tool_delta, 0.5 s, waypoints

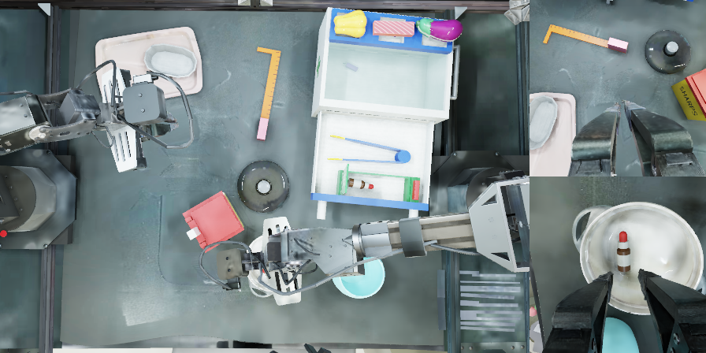R 49 794 -133, -7 96 -28, -13 27 95, 23. L -140 665 128, 63 77 12, 19 0 -98, 0. Camera 861, 3 100 6, 100 -3 0

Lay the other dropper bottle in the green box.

R498502525501499500499 L500500500
